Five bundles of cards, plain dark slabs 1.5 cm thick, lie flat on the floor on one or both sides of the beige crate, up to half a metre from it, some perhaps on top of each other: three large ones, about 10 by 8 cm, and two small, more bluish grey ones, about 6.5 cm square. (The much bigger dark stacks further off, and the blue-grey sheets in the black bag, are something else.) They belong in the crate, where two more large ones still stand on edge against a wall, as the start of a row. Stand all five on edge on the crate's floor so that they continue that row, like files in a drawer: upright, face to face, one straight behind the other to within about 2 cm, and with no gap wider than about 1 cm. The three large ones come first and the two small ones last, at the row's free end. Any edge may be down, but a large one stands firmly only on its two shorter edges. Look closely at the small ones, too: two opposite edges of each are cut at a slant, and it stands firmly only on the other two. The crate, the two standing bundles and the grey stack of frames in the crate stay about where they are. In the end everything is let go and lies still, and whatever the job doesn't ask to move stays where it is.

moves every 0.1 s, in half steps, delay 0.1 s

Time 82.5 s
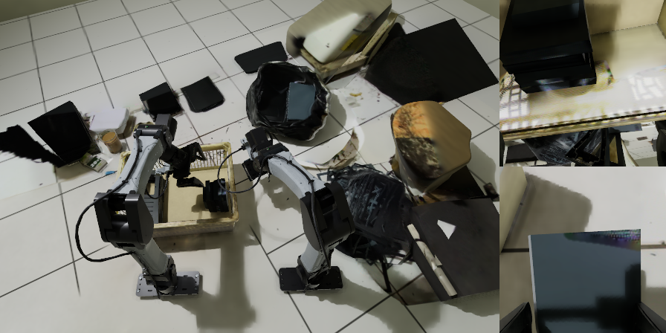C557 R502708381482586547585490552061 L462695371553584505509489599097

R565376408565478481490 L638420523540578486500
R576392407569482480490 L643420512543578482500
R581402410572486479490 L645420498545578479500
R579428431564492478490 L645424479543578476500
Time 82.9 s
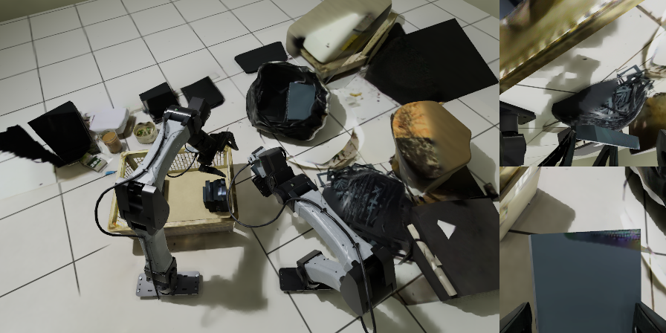C557 R510692366479570569578469555061 L483687373558581496542474587097

R571448449553496477490 L644428469541578475500
R551468479536502478490 L620438461537568476500
R533478496523504480490 L599448460533560477500
R519488506512504487490 L551462472524540483500
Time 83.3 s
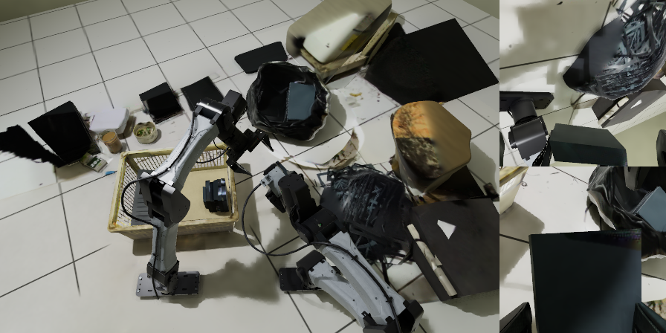C557 R519684357481551584573450547062 L507679368563576485568456559097

R513490504509504492490 L521470486517526487500
R510490501508502496490 L511486478509516492500
R510490501507502498490 L516498469506512496500
R508490501506502500490 L529506469506506496500
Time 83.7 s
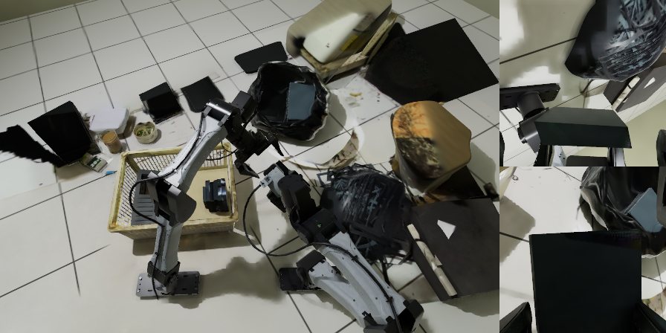C557 R521684357484550585571446545062 L512679364563575480573451547097

R508488502506502500490 L536494472511502493500
R506490502 L519470479511498491500
R504494501 L499460485508496494500
R503496499 L489460494508494494500
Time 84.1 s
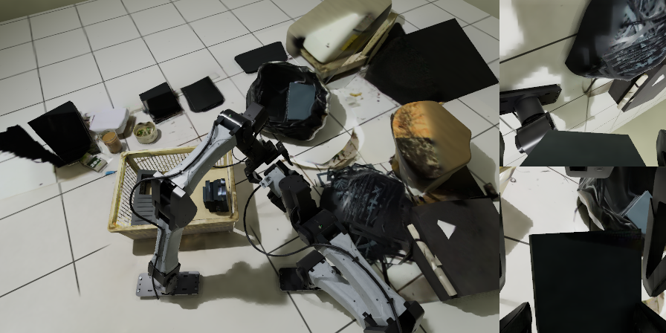C557 R521683357484548586570444544061 L519684360563574478574450545097

L488464498510496495500
L488464498509496497500
L488462498509498497500
L490466499509498497500
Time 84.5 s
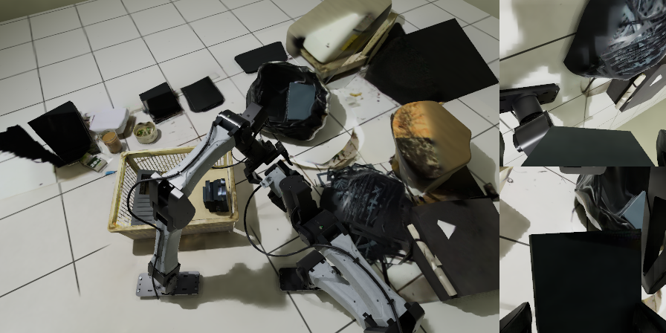C557 R521683357485548587571444543061 L518682360564574480573449545097

L493476502508498496500
L497486503
L499494502
L501500503
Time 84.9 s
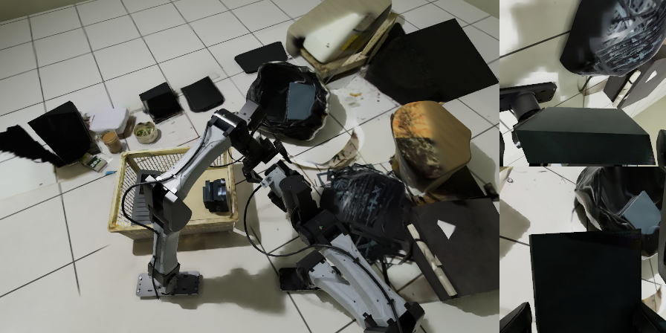C557 R521683357485548587571444543061 L517679359565574482572446544097

L503502503
L503502503
hold
hold
hold
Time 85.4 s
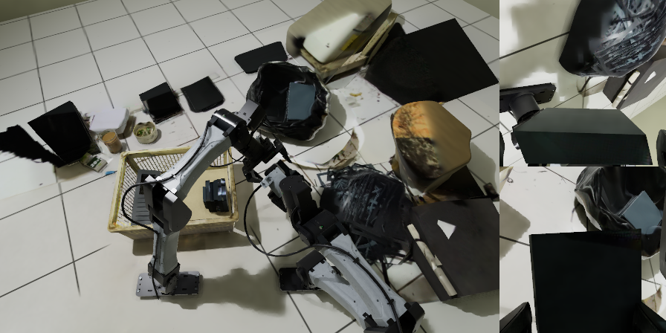C557 R521683357485548587571444543061 L518679359566573482572446543097

L500502500497500501460
L500500500497500501460
L500500500500500500468
L502500501500502500482
